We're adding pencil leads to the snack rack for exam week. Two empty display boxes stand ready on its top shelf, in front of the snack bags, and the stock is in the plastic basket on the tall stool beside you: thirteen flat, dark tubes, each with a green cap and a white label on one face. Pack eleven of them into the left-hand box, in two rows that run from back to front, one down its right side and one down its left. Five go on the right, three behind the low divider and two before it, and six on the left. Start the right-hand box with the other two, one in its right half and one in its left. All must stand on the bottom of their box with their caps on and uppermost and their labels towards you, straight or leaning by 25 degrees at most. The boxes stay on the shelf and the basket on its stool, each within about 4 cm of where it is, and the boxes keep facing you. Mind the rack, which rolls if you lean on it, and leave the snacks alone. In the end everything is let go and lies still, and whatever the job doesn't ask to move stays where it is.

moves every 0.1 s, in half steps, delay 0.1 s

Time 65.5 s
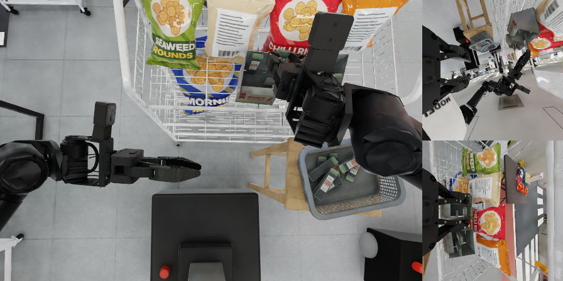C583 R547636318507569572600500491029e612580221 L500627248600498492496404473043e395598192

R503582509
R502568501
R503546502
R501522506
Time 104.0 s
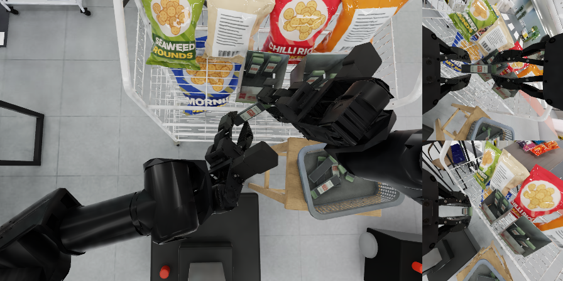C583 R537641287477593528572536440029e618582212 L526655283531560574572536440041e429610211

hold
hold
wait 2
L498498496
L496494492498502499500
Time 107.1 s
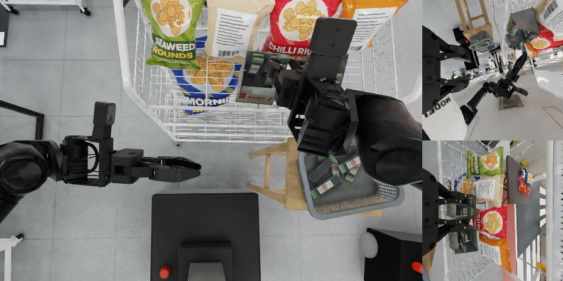C583 R547632312507571570600499492028e615576221 L500627248600498492496404473043e392594194

R505576518
R502580508
R502564501
R500546500
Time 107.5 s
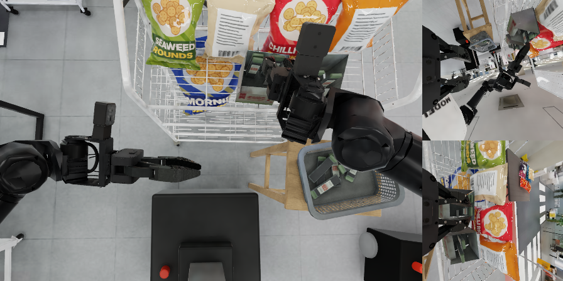C583 R547645317509571569599499489028e610581222 L500627248600498492496404473043e392594194

R501524503
R499514502
R499506502
R498504499
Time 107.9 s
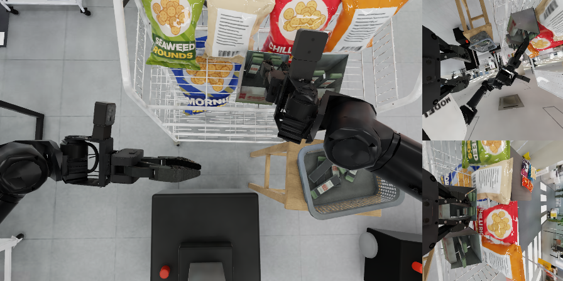C583 R548650318509572569599499488028e609583222 L500627248600498492496404473043e392594194

hold
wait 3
R498500499500500500514
R498500499500500500508
R498500499500500500506
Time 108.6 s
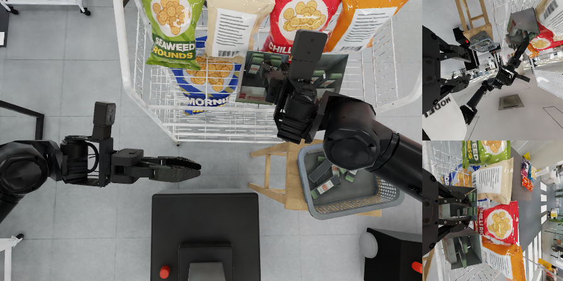C583 R548650317509572569599499488032e609583222 L500627248600498492496404473043e392594194

hold
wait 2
R498488489
R497476479
R498462460502496504500
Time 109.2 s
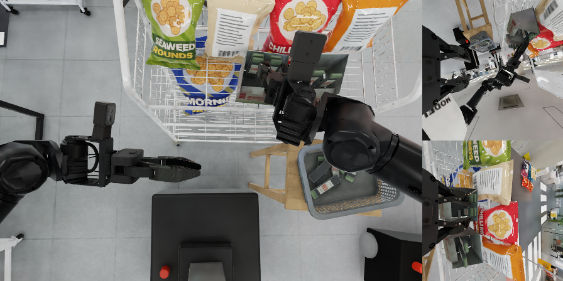C583 R547648315509572569599499489036e611582220 L500627248600498492496404473043e392594194

R502450448507492507500
R514472444515476513500
R524496446524460519500
R555534441528448509500
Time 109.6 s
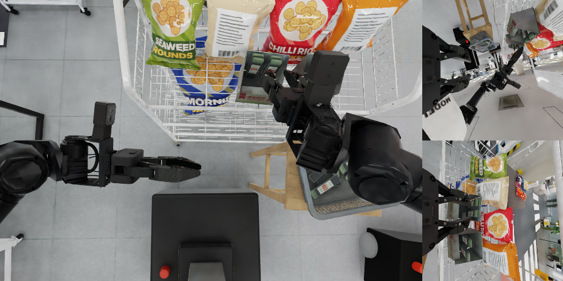C583 R548641306489562577599509507036e622576209 L500627248600498492496404473043e392594194

R563556439530438501500
R576572435525436485500
R582574440522438474500
R581562449520438467500
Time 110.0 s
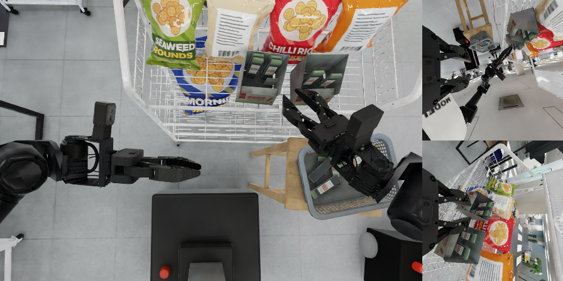C583 R557649295457548576587500549036e632567194 L500627248600498492496404473043e392594194

R587562450516438462500
R592554454508440460500
R595552453502440458500
R600540459496444456500
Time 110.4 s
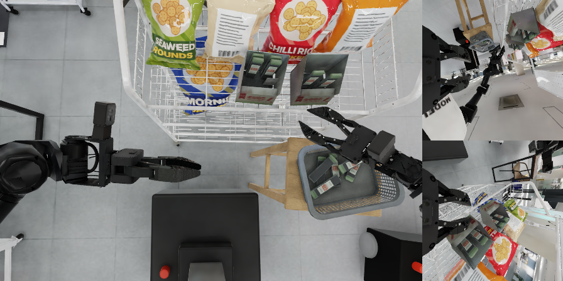C583 R571662283438556555551477583036e633565191 L500627248600498492496404473043e392594194

R604536462493448454500
R602530463491452453500
R604532462487456452500
R601534458486460449500
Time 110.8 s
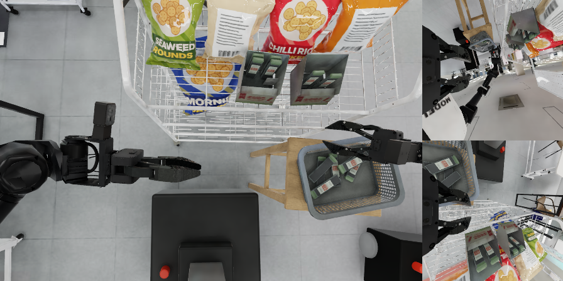C583 R593672269447582521501476597036e633563193 L500627248600498492496404473043e392594194

R601536458487464448500
R591540451489466449500e503498492
R590546445492468448500e503500488
R579552445498472450500
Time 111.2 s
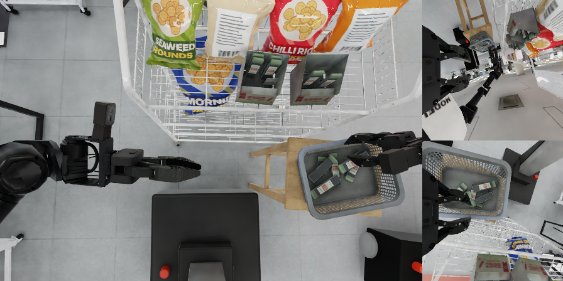C583 R613682259479598503469490595036e633562193 L500627248600498492496404473043e392594194

R569556448502476451500
R543542459502484465500
R520528470500490478500
R512510489500496490500
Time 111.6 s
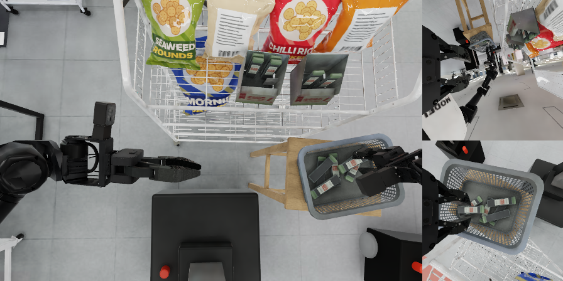C583 R623690252504600504456499590036e634562191 L500627248600498492496404473043e392594194

R503504495
hold
hold
hold
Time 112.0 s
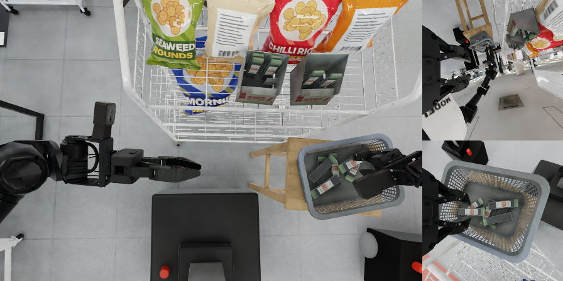C583 R624691250507600503455500589036e634563191 L500627248600498492496404473043e392594194

hold
R497502501503500495507
R492504497506500492507
R481514489507500486505
R479520485509500480500
R469524481508498481500
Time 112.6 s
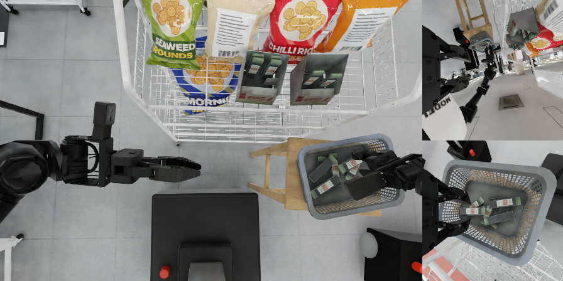C583 R623692251518598510456499590042e633565190 L500627248600498492496404473043e392594194

R469526481507498483500
R479530485506500487500
R482534488503500492500
R496528492
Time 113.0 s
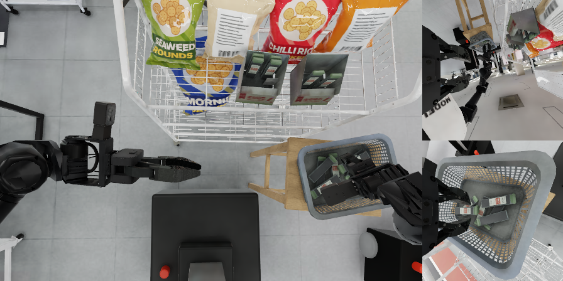C583 R619697249527595514456500590042e631570191 L500627248600498492496404473043e392594194

R499524497
R503516499
R501512498
R501506498
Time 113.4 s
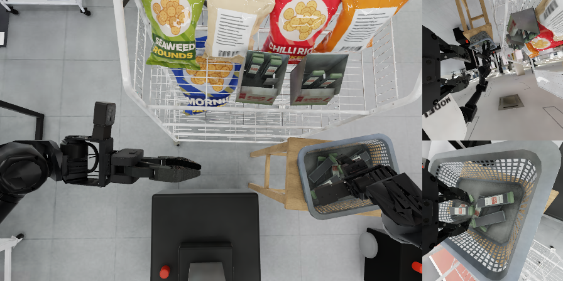C583 R618701249528595514456500590042e630574192 L500627248600498492496404473043e392594194

hold
hold
hold
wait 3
R501500498500500500478
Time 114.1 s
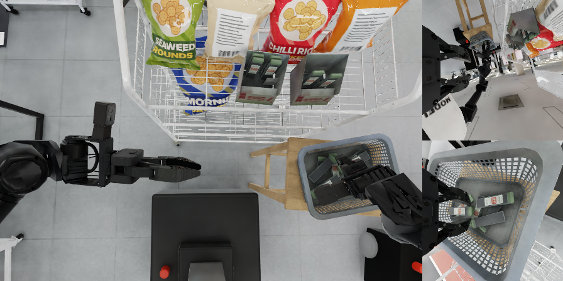C583 R618702248528595514456500590042e630574192 L500627248600498492496404473043e392594194

R502500501500500500478
R502500501500500500482
R500498500500500500491
R500498500500500500491
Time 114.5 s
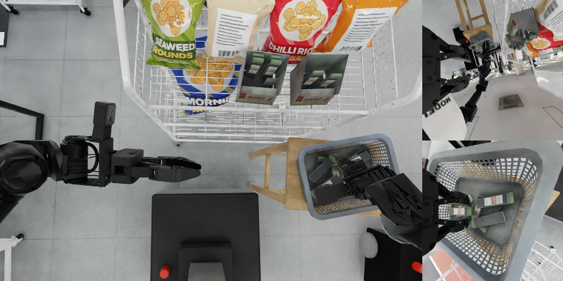C583 R618702248528595514456500590029e630574192 L500627248600498492496404473043e392594194

R500500500500500500491
R499484502502500501490
R496466502504502501490
R484438513519506504490
R467418524533508505490
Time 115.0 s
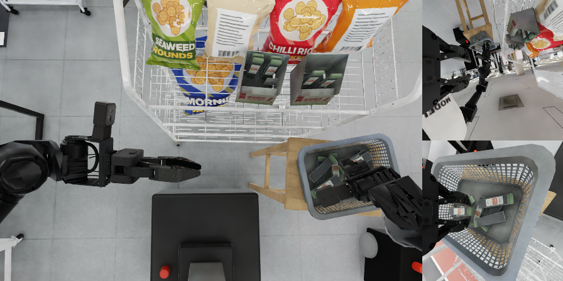C583 R617695249528594519458494590029e631571190 L500627248600498492496404473043e392594194

R441416530545508512490
R422420536554508520490
R406430535551506528490
R401438535548504533490
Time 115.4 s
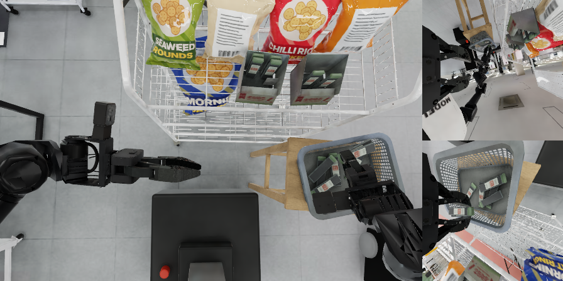C583 R603679258518584551466457583029e633566186 L500627248600498492496404473043e392594194

R395440537545502538490
R393444536540502541490
R393440536535504548490
R394436534530506552490
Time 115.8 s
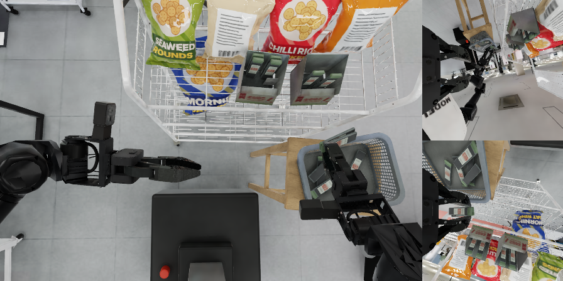C583 R582667266496567574486426566029e633567185 L500627248600498492496404473043e392594194

R404430534525512556490
R410426533520516560490
R416424535515520563490
R421424538510522567490e497514493
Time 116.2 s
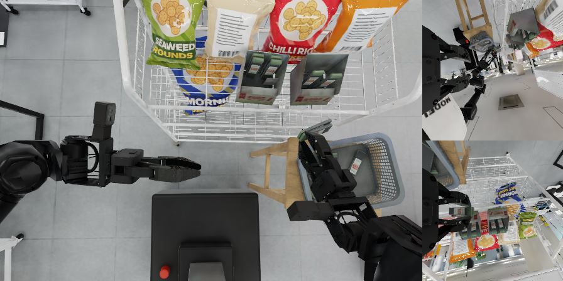C583 R565655271482552584521419555029e633567184 L500627248600498492496404473043e392594194

R429424541504526568490e495524494
R436428544502528569490
R439430550499532569490
R443438555495538567490
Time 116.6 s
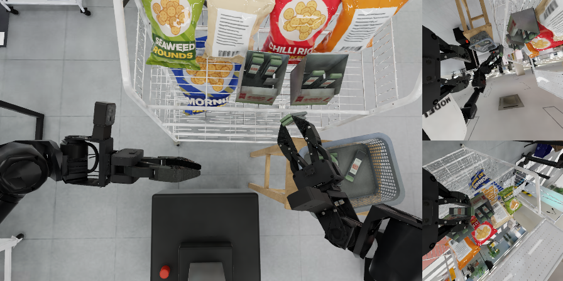C583 R548639280476538589572445542029e629576185 L500627248600498492496404473043e392594194

R443448565496544563490
R443456573497546561490
R449472579499546555490
R455486583502546547490
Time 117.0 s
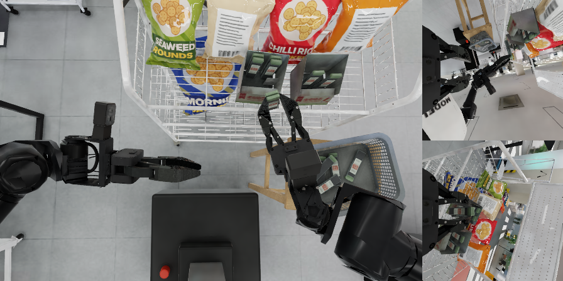C583 R539632292489534593596479519029e619593187 L500627248600498492496404473043e392594194

R470496562502534533490e399586513
R482498541501522520490e429550508
R500498522500512507490
R499498509
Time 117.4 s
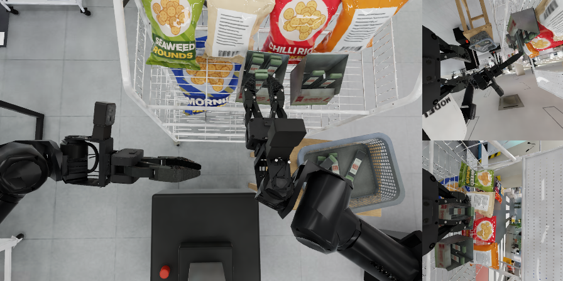C583 R533631302502533594600500498029e602609189 L500627248600498492496404473043e392594194

R502496504
R503496502
R502496501
R501496503
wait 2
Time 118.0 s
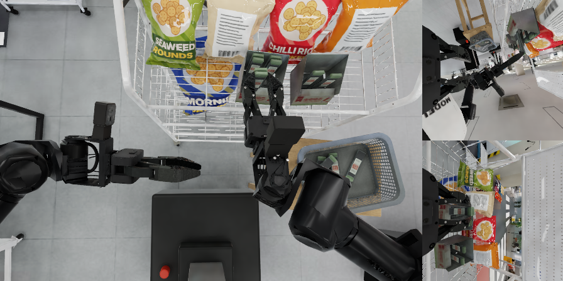C583 R533631303503533594600500497029e601609190 L500627248600498492496404473043e392594194

hold
hold
R502500508
R503502517502504501490
R505506532501510503490
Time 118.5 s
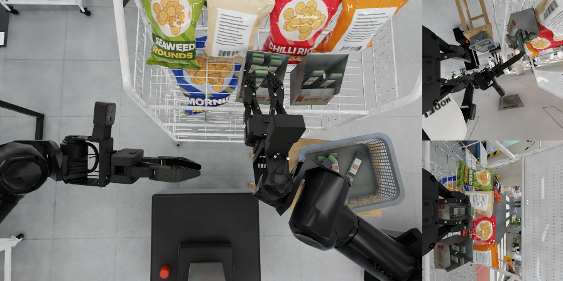C583 R533631304504533594600500496029e599610191 L500627248600498492496404473043e392594194

R504510544501512503490
R505524539501508503490
R504542529501506503490
R503558517
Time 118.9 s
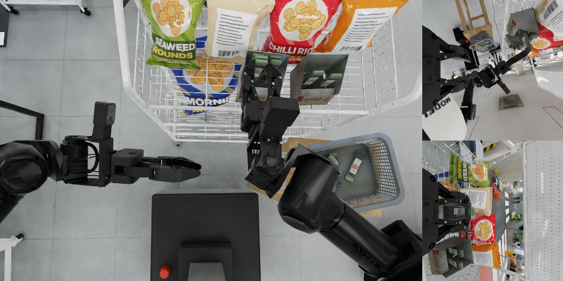C583 R535635312509532594599503489029e594612193 L500627248600498492496404473043e392594194

R500564510
R501558506500500500490
R501550503
R499534502
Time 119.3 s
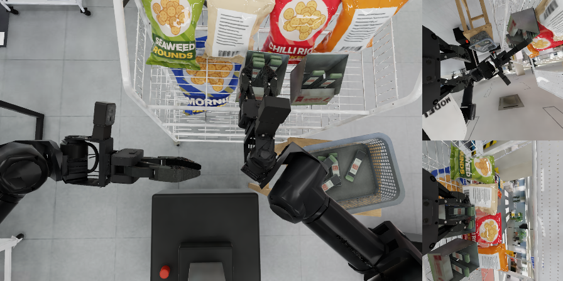C583 R535644314509532594599504489029e591614193 L500627248600498492496404473043e392594194

R499524502
R497514501
R497512501e491506492
R498506499e494504491
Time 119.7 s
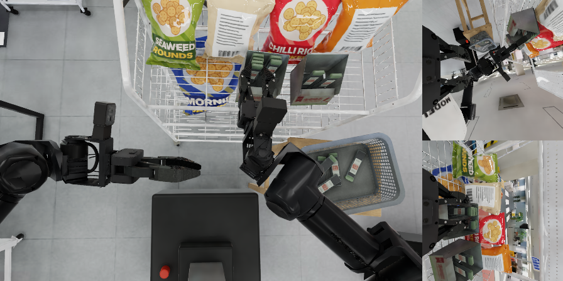C583 R535648315509532594599503489029e589615192 L500627248600498492496404473043e392594194

R499506497
hold
hold
hold
R501502498500500500514
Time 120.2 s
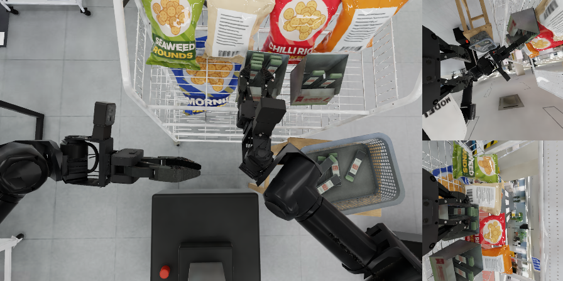C583 R535648315509532594599504489029e589615192 L500627248600498492496404473043e392594194

R501502498499500502507
R501502498499500502505
R500500500
hold
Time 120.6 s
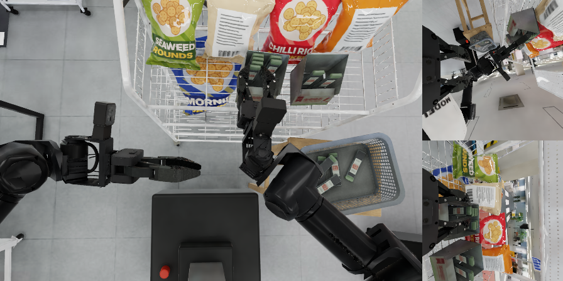C583 R535649315509532594599504489036e589615191 L500627248600498492496404473043e392594194

hold
R498496484
R497490469
R499486441498498499500
R499484420497494501500
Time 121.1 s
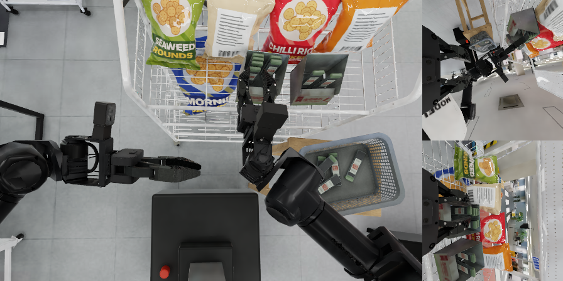C583 R535647311509533594599504489036e591614189 L500627248600498492496404473043e392594194

R519502409488486507500
R538520405480482511500
R570534415473484511500
R581546420465484512500
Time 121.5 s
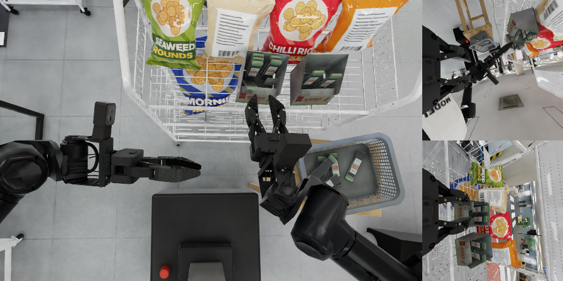C583 R541650290496545589599511499036e608605178 L500627248600498492496404473043e392594194

R596552427457494510500e589410466
R598554434454500507500e570414480
R596554437454508507500
R603554442453514505500
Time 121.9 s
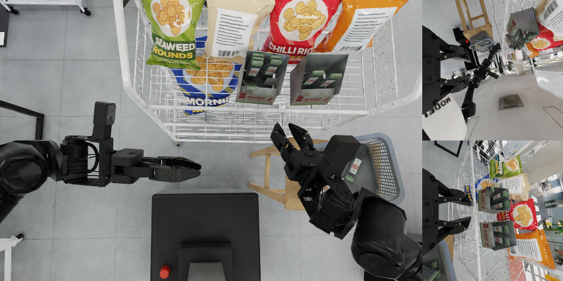C583 R557661277490568572598518497036e623590173 L500627248600498492496404473043e392594194

R598556441451520505500
R602556446452524503500
R602554446453530505500
R602556446456536504500
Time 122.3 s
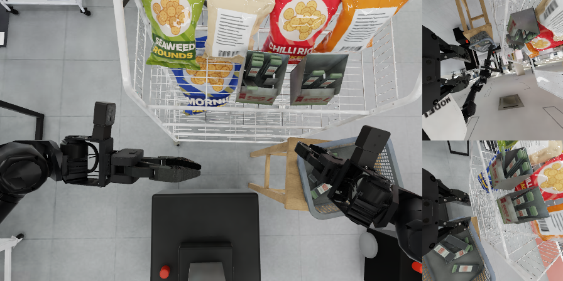C583 R576673264494589545595519476036e630578175 L500627248600498492496404473043e392594194

R598558448457542502500
R593560449459546503500
R578558464463548504500
R570562468465548505500
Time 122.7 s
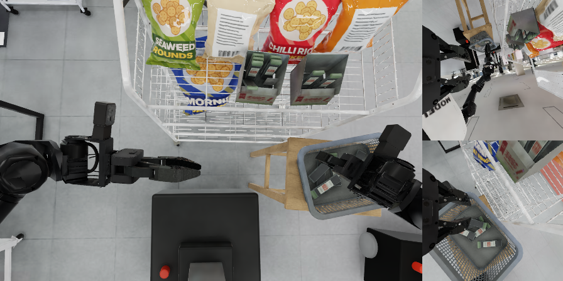C583 R597686252501599513580507440036e629579177 L500627248600498492496404473043e392594194

R542546480476534503500
R528530490486522500500
R508512498494510501500
R504504501
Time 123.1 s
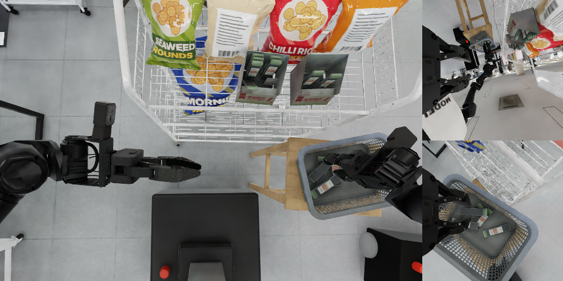C583 R603693249500600500568500426036e626585179 L500627248600498492496404473043e392594194

hold
hold
R500508500500500500507
R499516497500500500507
R496530495500500500506
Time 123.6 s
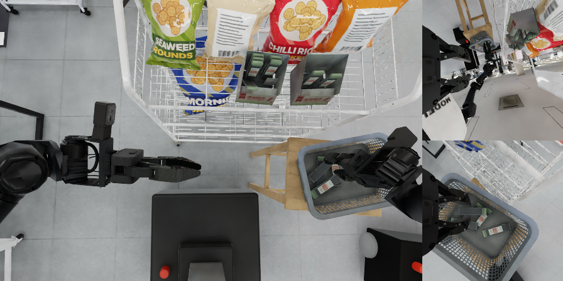C583 R603694249500600500567500426038e626586179 L500627248600498492496404473043e392594194

R496540495
R496538495
R499532497
R500522500
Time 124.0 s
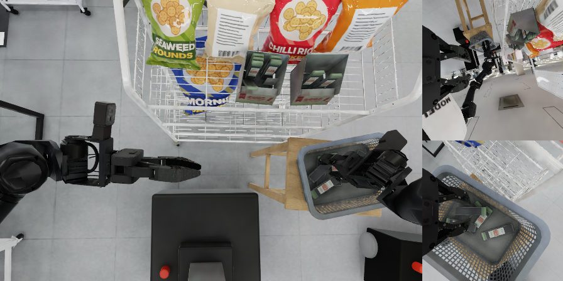C583 R603701248500600501567500426042e623589179 L500627248600498492496404473043e392594194

R500518500
R500512500
R500508500
hold
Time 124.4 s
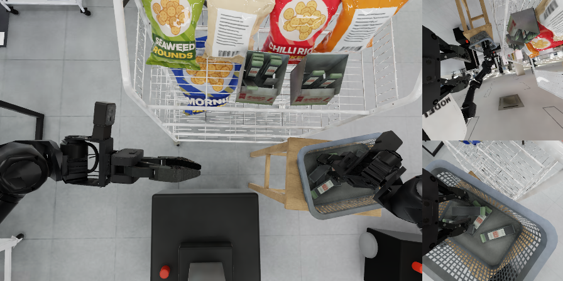C583 R603704248500600500567500426042e622591180 L500627248600498492496404473043e392594194

hold
hold
hold
R498500499498500499477
R498500499498500499477
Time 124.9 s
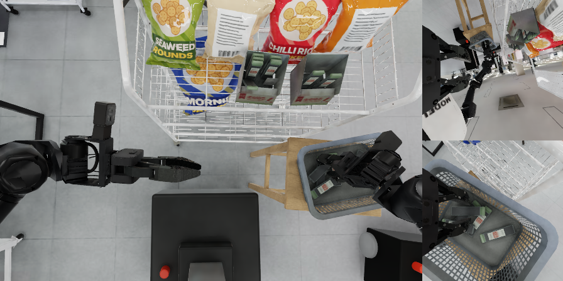C583 R603704248500600500567500426040e622591180 L500627248600498492496404473043e392594194

R500500500500500500482
R499502497499500502492
R499502497499500502492
R501502498500500500492
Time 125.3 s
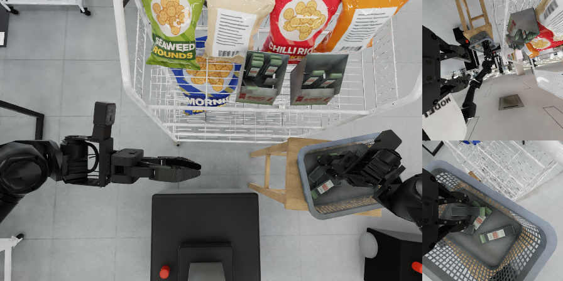C583 R603704249500600500568500426029e622591180 L500627248600498492496404473043e392594194

R499484497
R498466496502498501490
R492428497505486506490
R488400497509476511490
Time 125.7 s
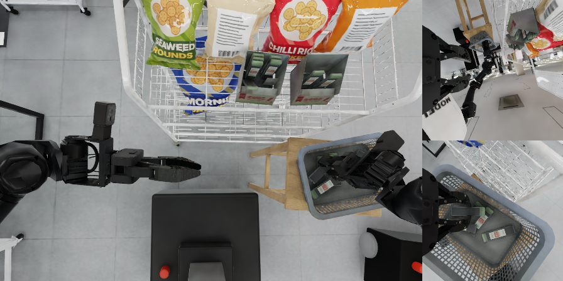C583 R602699248498600501569502428029e624587179 L500627248600498492496404473043e392594194

R467392506518464517490
R448398513523456523490
R425416524527456531490 L506500502
R418432536532460534490 L512502503
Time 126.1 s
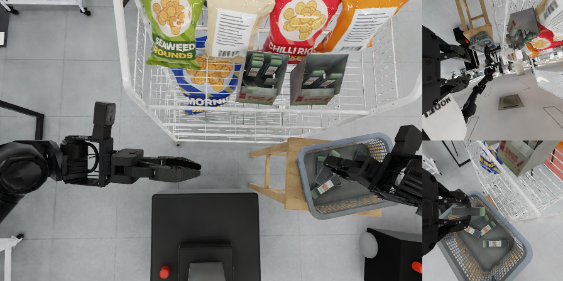C583 R590676252477596515584528454029e633569178 L501627248600498492496404472043e393595195

R411442539535464541490 L527506511
R410444540536468546490e493526488 L538508516
R413442540534472550490e487550487 L553510522
R411436541532476553490 L560512526
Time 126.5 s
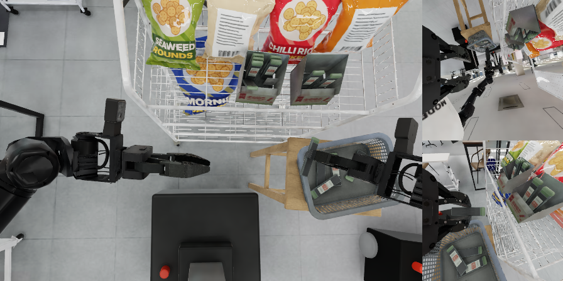C583 R570665259441576528576564486029e633569179 L508629251600499493497404472043e398598198

R415426539529476554490 L567512526
R414424531526476554490 L568510524
R418416524523474555490 L563508518
R418410517519474557490 L558506515
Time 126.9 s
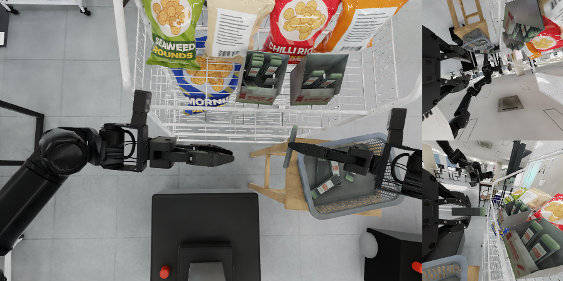C583 R554650264414545526548587510029e629580181 L520630256600498493496404473043e406603203

R428410514516474552490 L547506510
R434412508513474548490 L539504507
R457436507511482534490 L524504504
R472462505505488521490 L515502503
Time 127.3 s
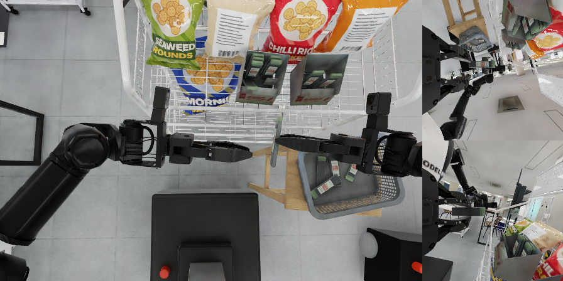C583 R540632265401508512510596525029e622589189 L529631257600498492496404473043e412606206

R489486502502494508490 L506502502
R495494504
hold
hold
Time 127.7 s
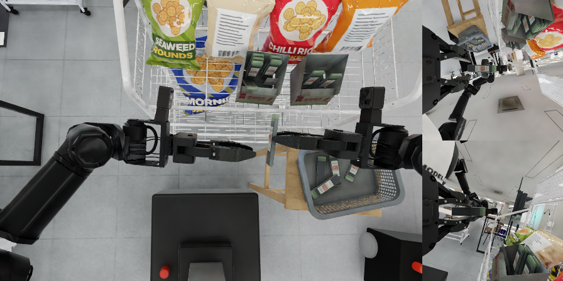C583 R537629265400501508503596527029e620591192 L530631257600498492496404473043e414606207

L514500500
L528500497501500503500
L545498494
L552496494
L541496494
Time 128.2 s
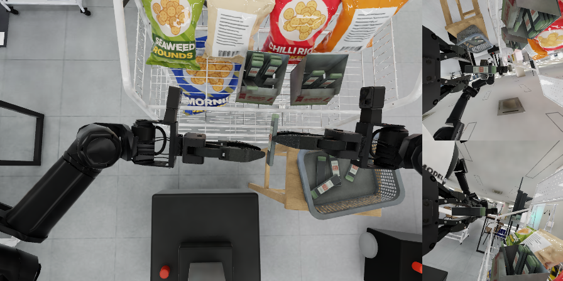C583 R537629265400501508503596527029e620591192 L538632257600500492498404472043e417608208

L524500497
L511500502
L504500501
hold
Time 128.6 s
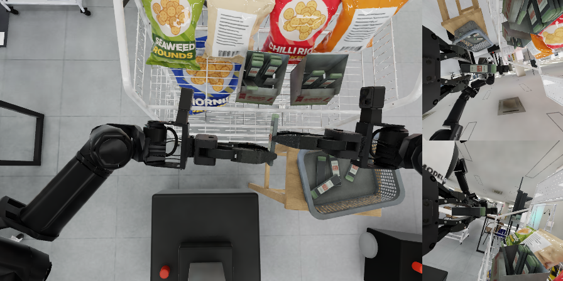C583 R537629265400501508503596527029e620591192 L541631256600499492497404472043e420609208

hold
hold
L500502500499500502476
L500500500499500502476
L500498500500500500481
